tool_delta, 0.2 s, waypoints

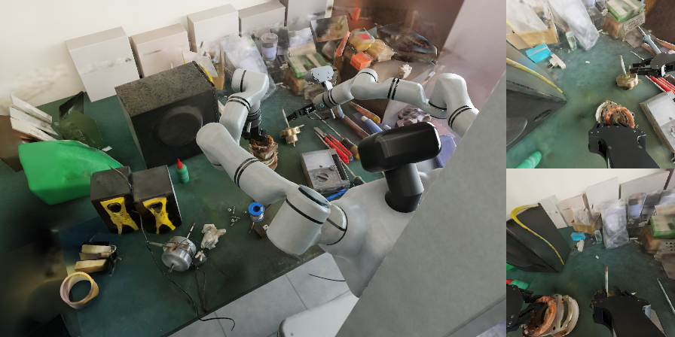R 145 918 966, -54 76 36, 76 26 60, 26. L 5 902 838, 6 96 27, 98 0 -20, 16. Camera 1015, 0 78 62, 100 0 0

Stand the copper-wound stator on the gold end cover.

R500500500500500500501 L503501507497501502484
